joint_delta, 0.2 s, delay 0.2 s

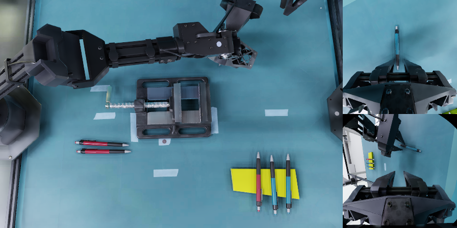R joints -66 8 18 30 85 -69, 239 -248 146, -48 34 -81, 86 0 -52, 27. L joints 12 53 -40 17 63 -61, 178 -121 15, 31 -17 -94, -40 -91 3, 27. Camera -156 1 782, 22 3 -98, -1 -100 -4

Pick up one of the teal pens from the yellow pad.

R500500500500500500501 L500496503500501500473
